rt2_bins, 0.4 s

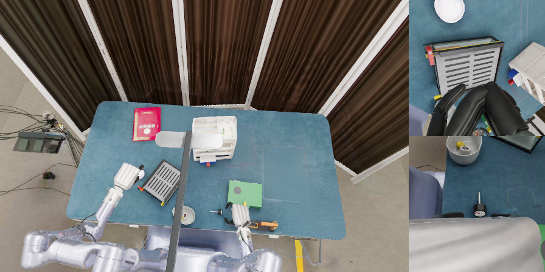R 238 -139 63, 10 69 -71, 99 -4 10, 41, tips -15 94 118, -32 124 143, -31 74 86, -43 74 67, -58 71 57. L 364 277 188, 27 -45 -85, 81 -37 46, 31, tips 20 95 118, 44 117 142, 34 77 77, 47 83 63, 62 81 51. Camera 10 -39 1320, 45 3 -89, 8 -100 1

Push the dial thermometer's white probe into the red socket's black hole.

0 135 146 123 130 126 132 136 128 128 128 128 128 128 128 128 128 128 128 128 128 128 128 117 160 137 107 132 148 158 128 128 128 128 128 128 128 128 128 128 128 128 128 128 128
